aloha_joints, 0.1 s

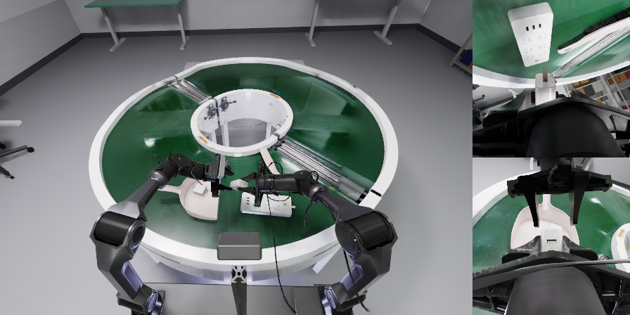R joints 20 98 -59 88 51 47, 338 -13 188, 26 89 -37, 94 -15 30, 28. L joints -14 102 -81 -56 62 111, 349 34 196, 14 -84 -53, 94 -6 34, 51. Camera -126 -11 837, 68 2 -73, -1 -100 -3
[-0.243, 1.783, -1.410, -0.976, 1.085, 1.937, 0.60, 0.344, 1.718, -1.038, 1.530, 0.892, 0.823, 0.33]

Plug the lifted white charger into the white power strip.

[-0.175, 1.743, -1.405, -0.857, 1.166, 1.659, 0.61, 0.347, 1.730, -1.071, 1.465, 0.910, 0.891, 0.00]
